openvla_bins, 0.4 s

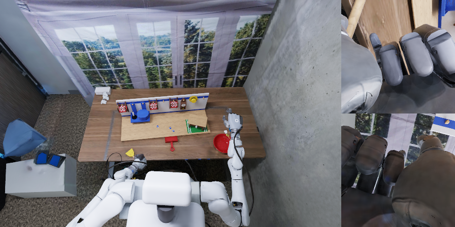R 387 4 1279, -2 -30 95, -50 83 25, 28, tips -56 -139 242, -52 -174 243, -21 -128 155, -1 -126 152, 16 -134 143. L -245 358 1375, -51 -8 85, 70 -62 36, 38, tips -74 150 217, -74 197 217, -33 154 119, -11 157 116, 4 170 108. Camera 1381, 0 -55 -83

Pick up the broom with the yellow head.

129 128 128 128 128 128 79 128 128 128 128 128 128 128 128 128 128 128 128 128 128 128 116 127 148 128 128 128 102 128 128 128 128 128 128 128 128 128 128 128 128 128 128 128
